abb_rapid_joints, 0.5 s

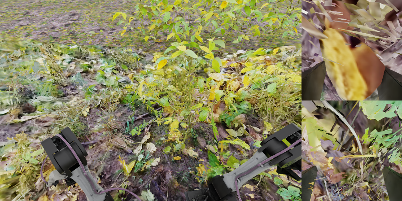R joints -81 122 98 -68 16 95, 52 -628 182, -27 0 -96, -8 100 2, 87. L joints 36 111 50 -31 -15 -86, 217 398 67, -18 18 -97, 85 53 -6, 62. Camera -197 80 987, 71 -10 -69, -14 -99 0
T_ROB_R: MoveAbsJ [-80.8,122.0,97.6,-67.9,15.9,94.9], vmax, fine, tool0;
T_ROB_R: g_MoveTo 87.0;
T_ROB_L: MoveAbsJ [35.6,110.6,50.1,-31.4,-14.7,-85.8], vmax, fine, tool0;
T_ROB_L: g_MoveTo 61.8;

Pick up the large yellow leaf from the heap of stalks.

T_ROB_R: MoveAbsJ [-86.7,122.0,87.8,-57.0,2.2,86.7], vmax, fine, tool0;
T_ROB_L: MoveAbsJ [19.6,101.9,57.9,-33.8,-6.3,-65.7], vmax, fine, tool0;
T_ROB_L: g_MoveTo 55.7;
